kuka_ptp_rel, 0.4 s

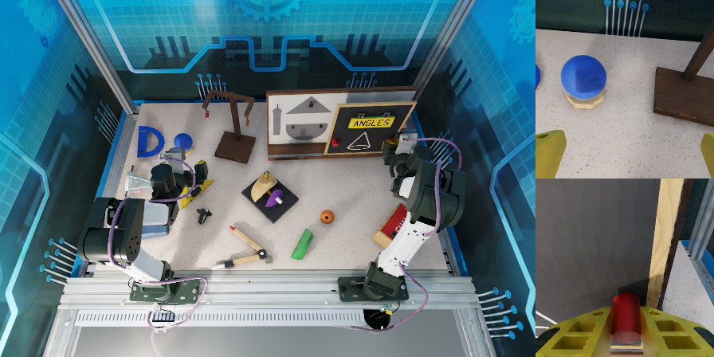R joints -24 111 44 52 -25 -6, 469 -432 111, 97 4 -25, 4 -100 -1, 18. L joints 0 91 23 47 6 -7, 393 269 107, 93 -15 -35, -11 -98 14, 93. Camera -158 -4 961, 50 0 -87, -1 -100 -1

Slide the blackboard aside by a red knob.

R: PTP_REL {A1 -2.60, A2 1.07, A3 2.26, A4 -1.31, A5 -2.35, A6 -0.61}
R: GRIP(13.8)
